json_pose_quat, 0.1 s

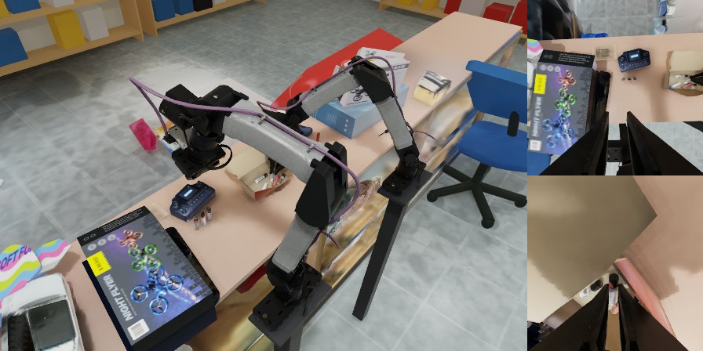R 345 -19 24, 13 23 -96, -69 -67 -26, 11. L 273 352 294, 44 -1 -90, -2 -100 0, 23. Camera -289 714 857, 51 -55 -66, -73 -68 0
{"right": {"position": [0.345, -0.019, 0.024], "rotation": [0.134, -0.914, 0.382, -0.017], "gripper": 0.011}, "left": {"position": [0.273, 0.352, 0.294], "rotation": [0.002, 0.974, -0.012, 0.225], "gripper": 0.023}}

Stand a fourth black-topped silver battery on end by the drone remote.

{"right": {"position": [0.344, -0.020, 0.080], "rotation": [0.144, -0.915, 0.377, -0.022], "gripper": 0.000}, "left": {"rotation": [0.002, 0.974, -0.012, 0.226]}}
